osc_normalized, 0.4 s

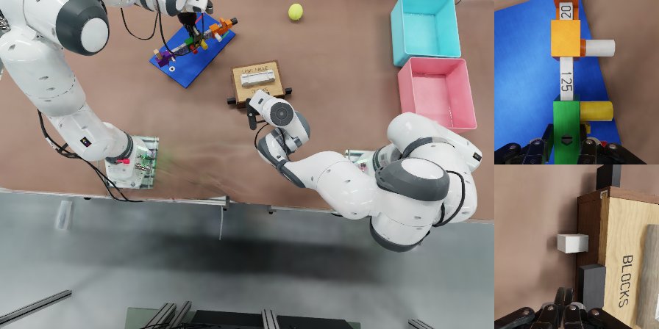R 227 -50 60, 47 8 -88, 85 23 48, 3. L 510 282 105, 0 -1 -100, -78 -63 1, 28. Camera -246 9 1035, 22 1 -98, 6 -100 0

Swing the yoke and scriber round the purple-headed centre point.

[0.001, 0.002, -0.003, 0.005, 0.000, -0.001, 0.96, -0.001, -0.001, 0.003, 0.000, 0.000, 0.000, 1.00]
